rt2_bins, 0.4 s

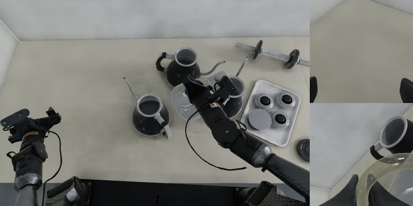R 338 -81 281, 87 34 -35, -11 -56 -82, 11. L 238 441 180, 71 42 -57, 51 -86 0, 98. Camera 4 -2 869, 40 4 -92, 3 -100 -3

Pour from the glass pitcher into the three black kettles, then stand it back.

0 141 113 151 181 141 112 255 128 128 128 128 128 128 2
